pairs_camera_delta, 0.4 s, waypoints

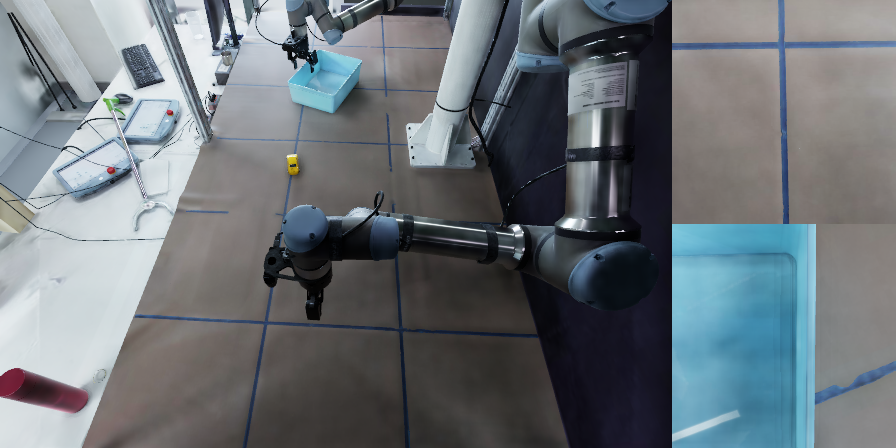R -153 -742 1681, 6 60 80, -90 -31 30, 88. L -40 171 832, 4 54 84, 9 -84 54, 87. Camera 1012, 0 -58 -81

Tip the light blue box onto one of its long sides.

R: position x=+0 y=+0 z=-1 rotation rx=-0.4 ry=+0.6 rz=-0.2 grip=-41
